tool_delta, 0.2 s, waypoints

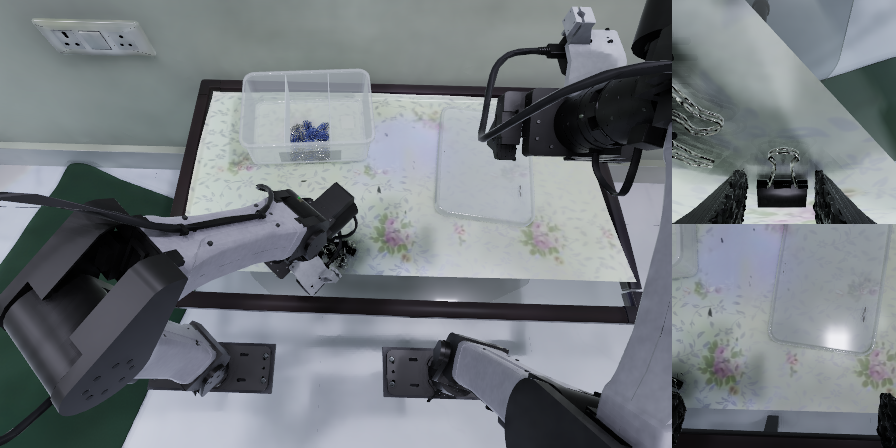R 240 355 258, 0 89 45, 100 2 -2, 94. L -107 647 214, -31 92 25, -68 -3 -74, 35. Camera 662, 0 93 38, 100 0 0

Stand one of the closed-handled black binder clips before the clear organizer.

R500500500 L498497501503498498501
